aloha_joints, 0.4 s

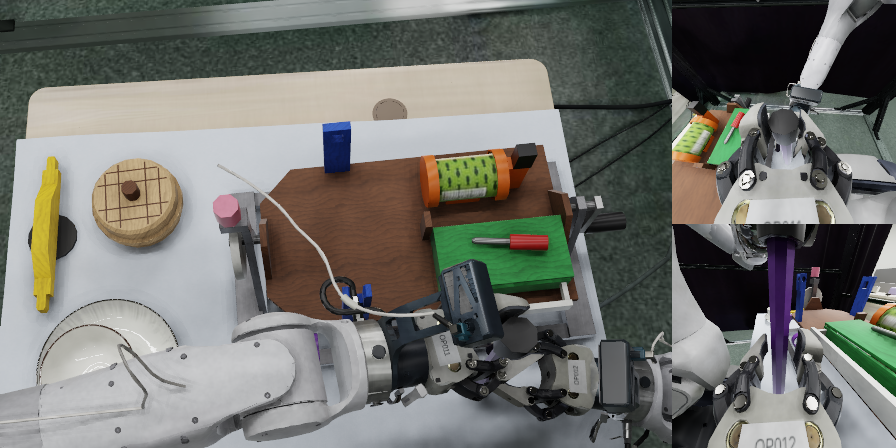R joints -7 -29 -58 -98 -46 -13 -72, 296 -124 149, 18 96 22, 98 -19 0, 37. L joints 36 -53 -9 -121 31 -3 -10, 298 -134 276, 13 -98 -17, -99 -13 1, 39. Camera 129 62 1014, 37 -3 -93, -7 -100 0
[0.620, -0.925, -0.164, -2.106, 0.539, -0.049, -0.180, 0.31, -0.126, -0.512, -1.006, -1.706, -0.800, -0.230, -1.254, 0.30]

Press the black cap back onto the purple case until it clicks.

[0.620, -0.925, -0.164, -2.106, 0.538, -0.049, -0.180, 0.00, -0.125, -0.507, -1.013, -1.708, -0.807, -0.226, -1.241, 0.00]
